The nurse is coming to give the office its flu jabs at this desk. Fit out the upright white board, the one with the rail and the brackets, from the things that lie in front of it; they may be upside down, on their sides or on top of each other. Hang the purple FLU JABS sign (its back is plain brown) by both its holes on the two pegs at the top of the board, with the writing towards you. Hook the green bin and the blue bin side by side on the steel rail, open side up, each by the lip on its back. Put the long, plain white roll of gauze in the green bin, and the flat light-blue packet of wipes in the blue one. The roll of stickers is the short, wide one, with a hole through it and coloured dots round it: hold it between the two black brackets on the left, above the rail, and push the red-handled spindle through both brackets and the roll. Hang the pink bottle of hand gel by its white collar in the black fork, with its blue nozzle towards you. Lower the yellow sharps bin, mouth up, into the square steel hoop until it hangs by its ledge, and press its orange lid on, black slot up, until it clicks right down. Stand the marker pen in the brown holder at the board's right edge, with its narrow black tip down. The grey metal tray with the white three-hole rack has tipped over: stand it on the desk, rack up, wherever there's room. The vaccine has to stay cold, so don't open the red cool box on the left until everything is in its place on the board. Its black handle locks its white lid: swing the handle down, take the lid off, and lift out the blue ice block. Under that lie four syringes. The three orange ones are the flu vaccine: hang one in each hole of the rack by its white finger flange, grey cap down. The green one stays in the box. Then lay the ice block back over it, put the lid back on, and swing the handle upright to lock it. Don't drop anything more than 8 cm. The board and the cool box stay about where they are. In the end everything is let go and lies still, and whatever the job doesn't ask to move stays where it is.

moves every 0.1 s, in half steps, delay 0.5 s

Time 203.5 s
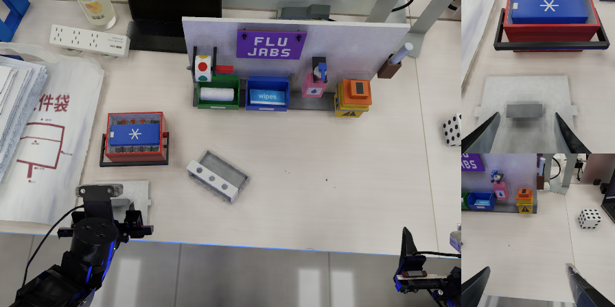C572 R577640266496549587600501505083 L446680282501572570600497502056

L501456558458428460500
L504464566458424460500
L502474570460424464500
L502480568462426468500
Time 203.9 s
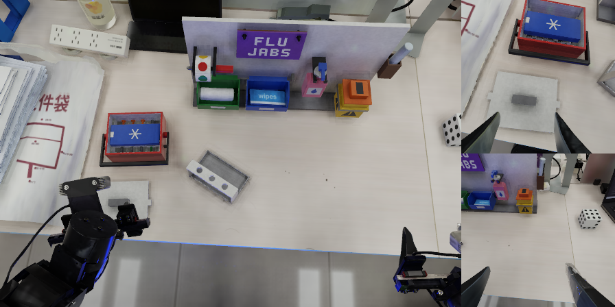C572 R577640266496549587600501505083 L447666283498580560596484525056

L502488562462428474500
L501494558465430478500
L501504548467434482500
L500510540467438484500
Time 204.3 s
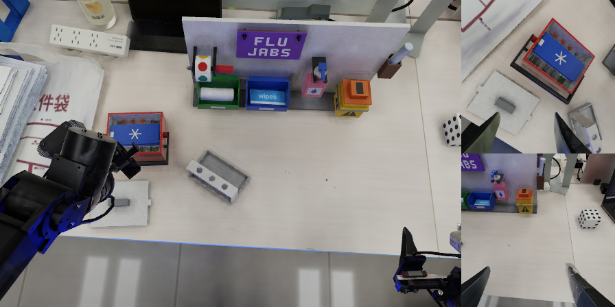C572 R577640266496549587600501505083 L448658299496593538568475569056

L500524528471448488500
L499536520475456491500
L500540508482470495500
L500540500488480495500
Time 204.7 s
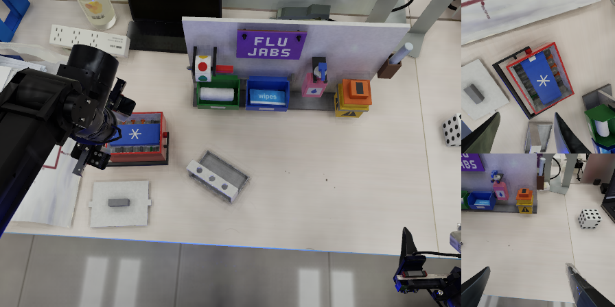C572 R577640266496549587600501505083 L448657314498598518529483594056

L498526494492490496500
L498514494494494498500
L498506492
L500502492
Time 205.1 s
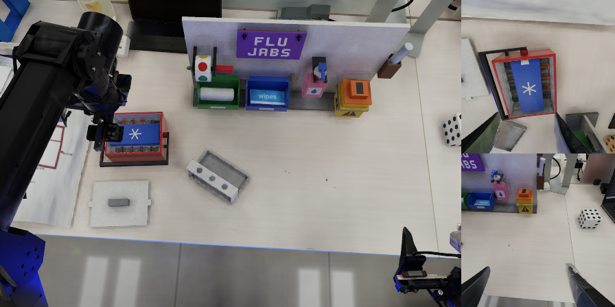C572 R577640266496549587600501505083 L449664321500600505501495600056

L500500492
L498498492
L500498492
L499498490
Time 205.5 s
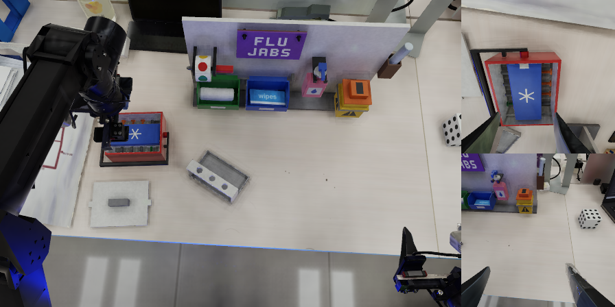C572 R577640266496549587600501505083 L449667321501600503497497600056

L498498492
L498498494
L498498496
hold
hold
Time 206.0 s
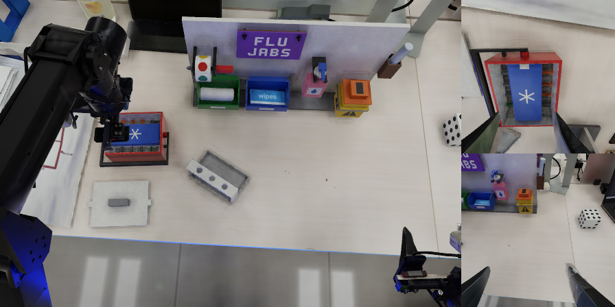C572 R577640266496549587600501505083 L449667321501600502497498600056

hold
L500510500
L498520500
L498536502
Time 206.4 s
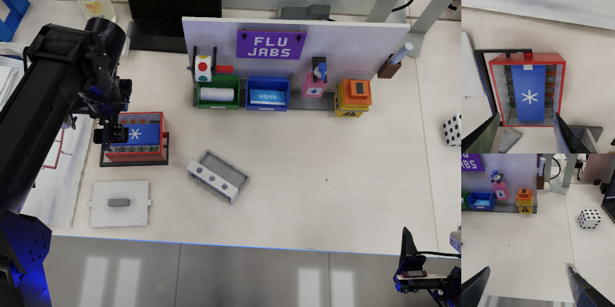C572 R577640266496549587600501505083 L448667320501600501496499600056

L498544504
L500546506
L500544508
L500530508
L500520506
L500512504
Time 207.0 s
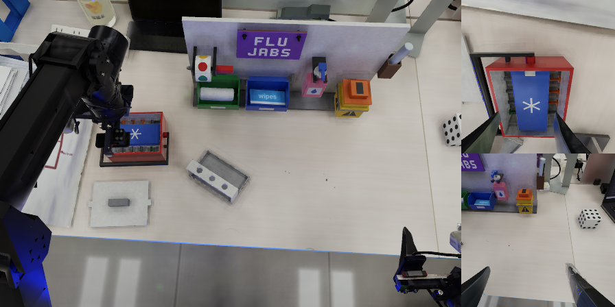C572 R577640266496549587600501505083 L448674319501600499496501600056

L500508504
L500504502
L500504502
L500504502
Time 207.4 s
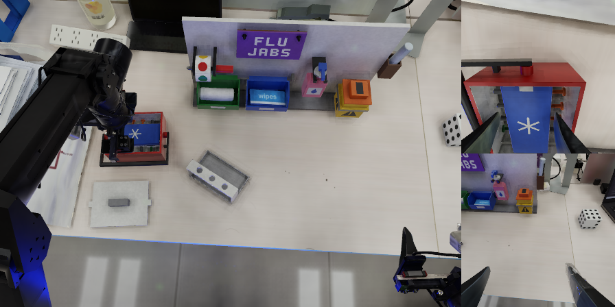C572 R577640266496549587600501505083 L448680320501600501496500600056

L500504502
hold
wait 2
L500502500500500500478
L500500500500500500478
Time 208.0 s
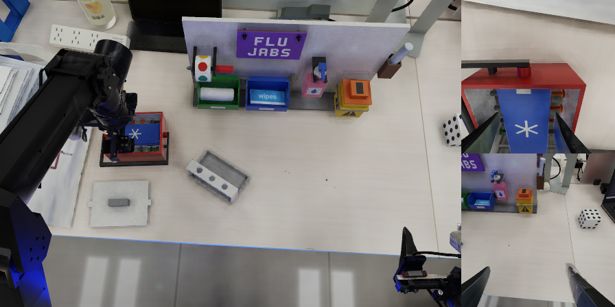C572 R577640266496549587600501505083 L448680320501600501496499600056

L500500500500500500487
L500500500500500500490
L500500500500500500490
L500500500500500500490
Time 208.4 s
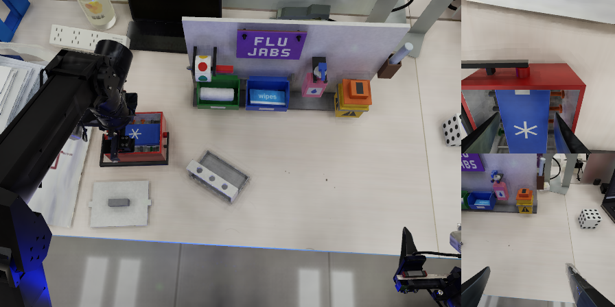C572 R577640266496549587600501505083 L448681320501600501496499600048

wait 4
L500490500
L500478500
L501456488
L505438478
L519424447
L531420422
L550440395
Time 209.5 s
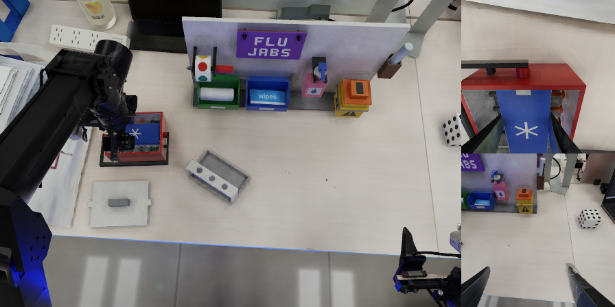C572 R577640266496549587600501505083 L448680320501600501496499600045

L557462384
L565488384
L570504390
L569526406
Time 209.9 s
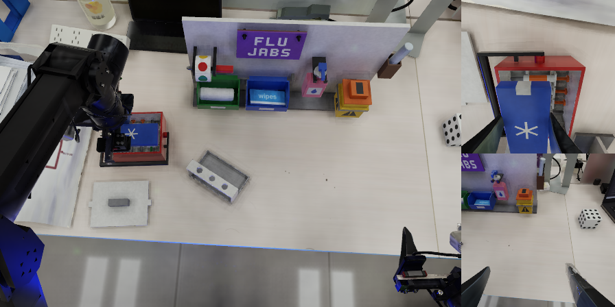C572 R577640266496549587600501505083 L451668312501600501497499600045

L568538422504494498490
L555552453504494498490
L543558475504494498490
L526558496504496498490
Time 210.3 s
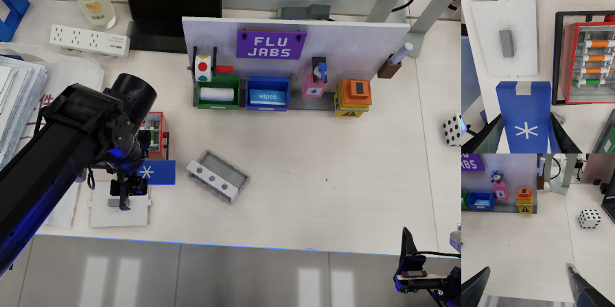C572 R577640266496549587600501505083 L463665289500600499498501600045

L516556505
L508544508
L504536506
L502522504
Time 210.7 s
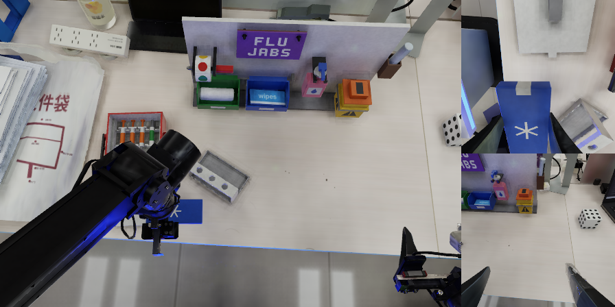C572 R577640266496549587600501505083 L473675277501600500497500600045

L502514504
L502504502
hold
hold
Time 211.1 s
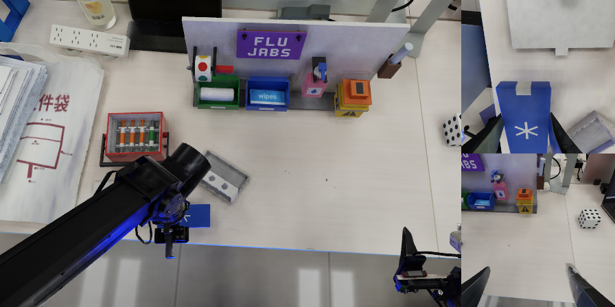C572 R577640266496549587600501505083 L475684277501600500497500600045

hold
L498504500
L498508500500500502490
L500512500
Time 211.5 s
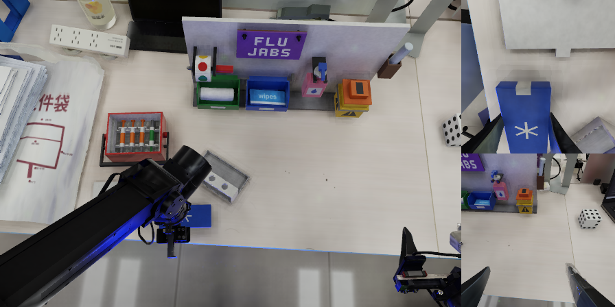C572 R577640266496549587600501505083 L475686277501600501496499600045

L500514500
L500516500
L500510502
L500504502
hold
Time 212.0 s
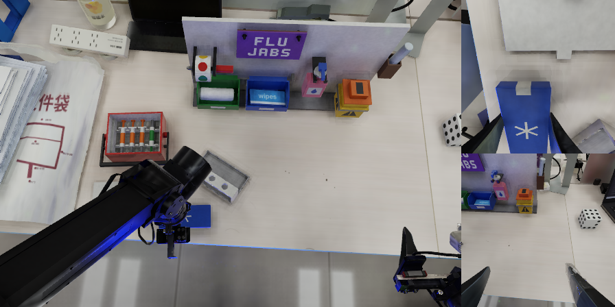C572 R577640266496549587600501505083 L475687277501600501496499600045

hold
hold
L500502500498500500518
L500502500498500500518
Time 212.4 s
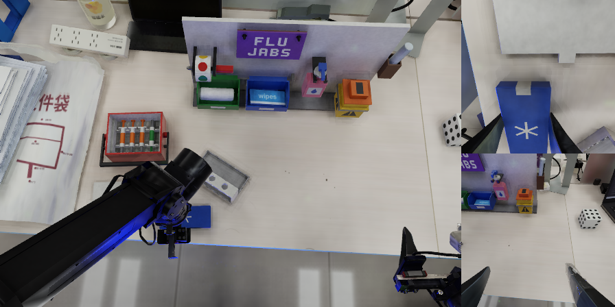C572 R577640266496549587600501505083 L475689277501600501496499600045

L502500498500500500513
hold
hold
hold
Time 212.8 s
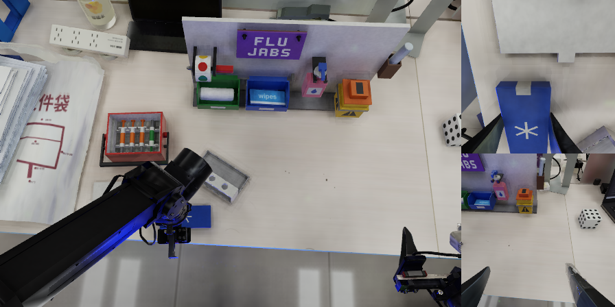C572 R577640266496549587600501505083 L475689277501600501496499600049

hold
L500492500
L500488500
L500474500
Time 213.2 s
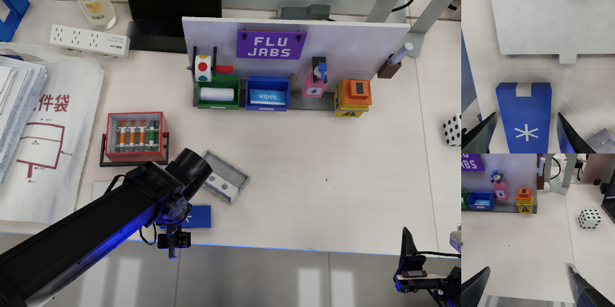C572 R577640266496549587600501505083 L475690277500600501496499600062

L500462500
L498442502500504500500
L496432504498510502500
L485420519500530502500
L472416530500548502500
L457422553502570502500
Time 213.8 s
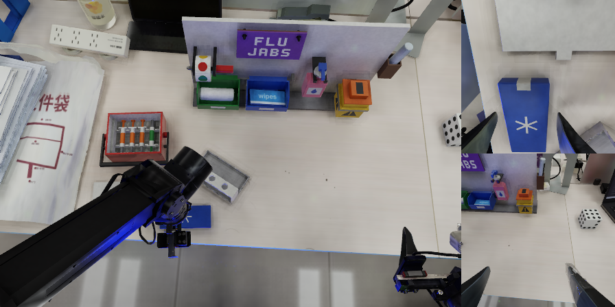C572 R577640266496549587600501505083 L475685278501600501496499600062

L448430565504588504500
L442450576504598506500
L441466580504602508500
L439484586505604510500
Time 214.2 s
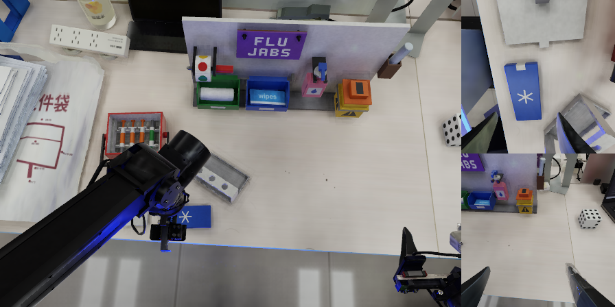C572 R577640266496549587600501505083 L474671282502600502510498599062

L437492588505604510500
L443508583505598510500
L446520577505592510500
L462538562504576508500
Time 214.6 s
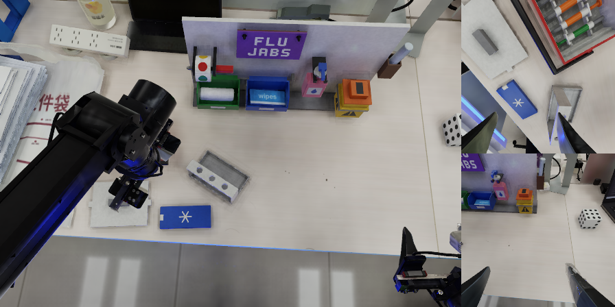C572 R577640266496549587600501505083 L464659297503600505560494580062

L473548554504560506500
L486548537504540504500
L493544524502524502500
L499528514502512502500
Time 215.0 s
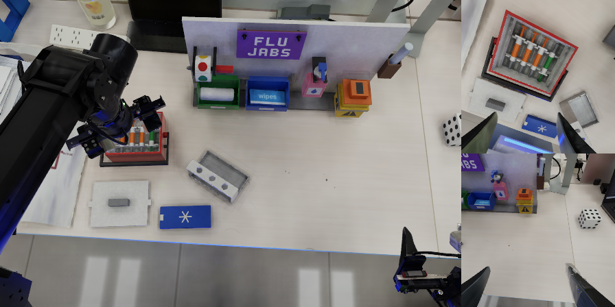C572 R577640266496549587600501505083 L453660314502600506594496533062

L501520510502506500500
L500510506
L500506506
L500502506
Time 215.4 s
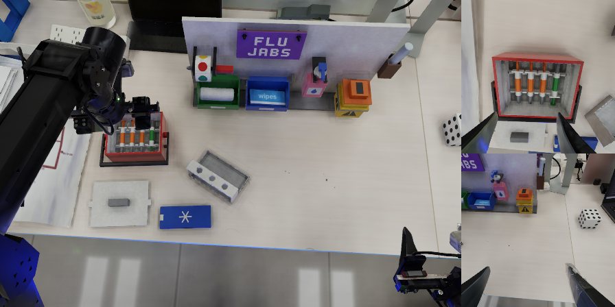C572 R577640266496549587600501505083 L450668320501600507600498506062

L500502504
L500502504
L500502504
L500502504
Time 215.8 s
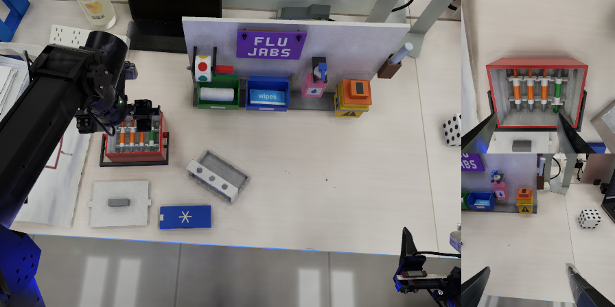C572 R577640266496549587600501505083 L450671321501600507600498504062

hold
hold
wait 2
L500500500500500500460
L500500500500500500460
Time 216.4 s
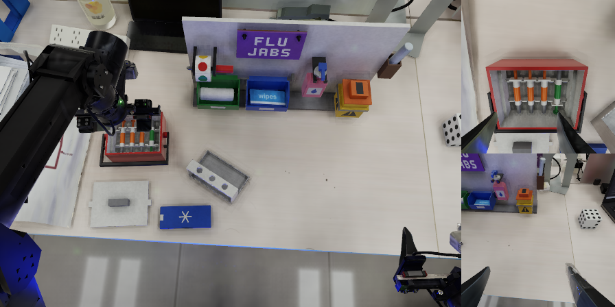C572 R577640266496549587600501505083 L450671321501600507600498504062

L500500500500500500466
L500500500500500500485
L500500500500500500495
hold
hold
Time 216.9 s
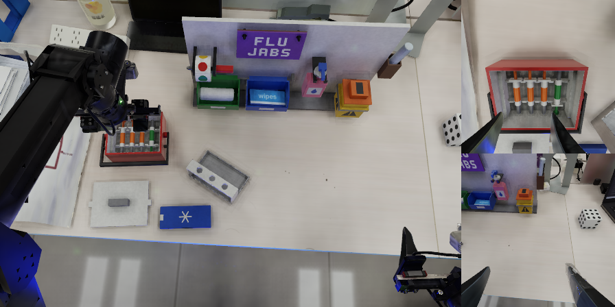C572 R577640266496549587600501505083 L450671321501600507600498504030

hold
L500508502
L500516502
L498536502
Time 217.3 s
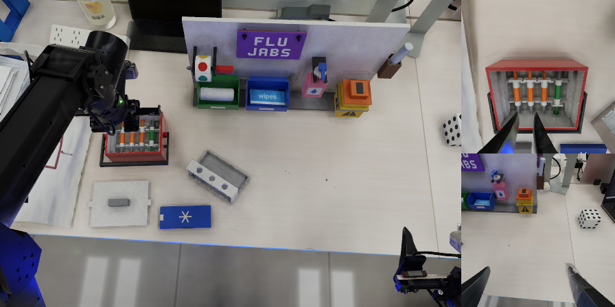C572 R577640266496549587600501505083 L450671321501600507600498504016

L498550502
L498554506
L500552506
L500538506
L500526504
L500512502
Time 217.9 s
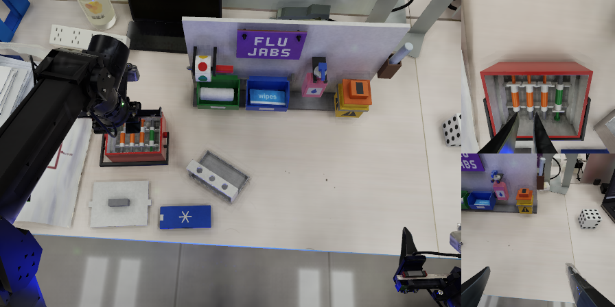C572 R577640266496549587600501505083 L449677322501600507600498504016

L498506498
L498502498
hold
hold
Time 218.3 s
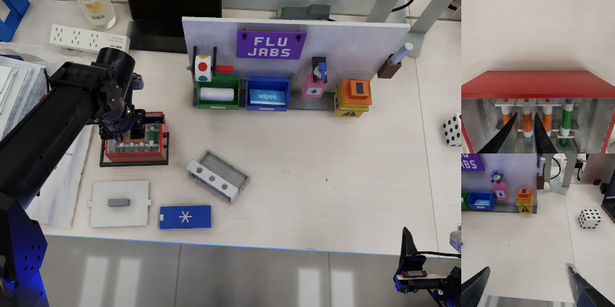C572 R577640266496549587600501505083 L449684323501600507600498504016

hold
L500500498500500502485
L500500498500500502485
L500500498500500502492
